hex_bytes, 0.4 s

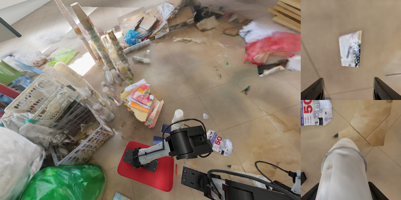R 406 637 -95, 13 96 23, 83 2 -55, 48. L 127 902 75, -3 100 0, 8 0 -100, 55. Camera 964, -14 86 49, 99 16 0

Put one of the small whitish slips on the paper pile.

7F87FB8138177FA807B18819802847800800800716
